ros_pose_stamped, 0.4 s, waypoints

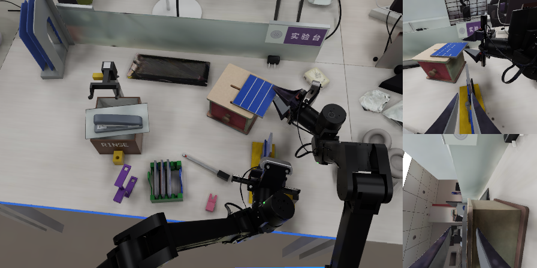R 550 -219 113, 72 70 -1, -2 1 -100, 40. L 332 -174 114, 95 -19 -24, -23 -97 -11, 20. Camera 1 0 953, 44 0 -90, -1 -100 -1
right_pose: {position: {x: 0.5500, y: -0.2187, z: 0.1125}, orientation: {x: -0.652, y: 0.281, z: -0.270, w: 0.651}}
right_gripper: {position: 0.0395}
left_pose: {position: {x: 0.3322, y: -0.1736, z: 0.1142}, orientation: {x: 0.777, y: -0.123, z: 0.616, w: 0.027}}
left_gripper: {position: 0.0203}

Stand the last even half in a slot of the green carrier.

right_pose: {position: {x: 0.5501, y: -0.2189, z: 0.1124}, orientation: {x: -0.651, y: 0.281, z: -0.270, w: 0.652}}
right_gripper: {position: 0.0403}
left_pose: {position: {x: 0.3355, y: -0.1836, z: 0.1115}, orientation: {x: 0.779, y: -0.055, z: 0.623, w: 0.036}}
left_gripper: {position: 0.0204}
